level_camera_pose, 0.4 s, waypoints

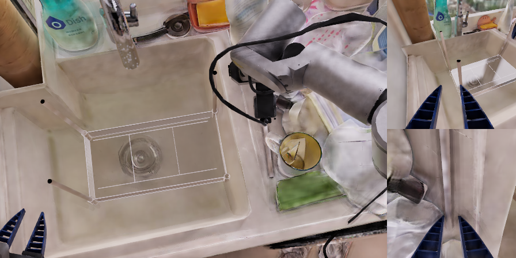R 143 912 369, 10 99 13, -99 11 -6, 23. L -286 790 54, 15 42 89, 99 -1 -16, 31. Camera 910, 0 96 27, 100 0 0
R536728342510599513401511494023 L428698264515542589599499484031

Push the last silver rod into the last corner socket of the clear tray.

R535728343510599513401511494022
